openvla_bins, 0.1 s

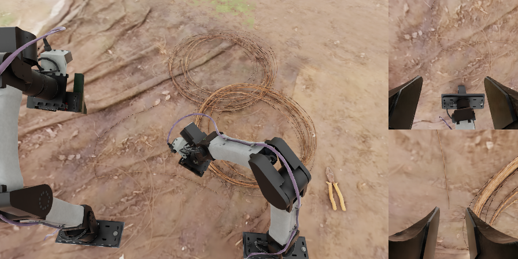R 16 159 894, -28 40 87, 45 -75 49, 36. L -362 -62 644, 3 4 100, 100 9 -3, 87. Camera 1157, 3 -55 -84

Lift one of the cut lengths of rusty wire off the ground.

127 133 135 128 127 127 105 128 128 128 128 128 128 255
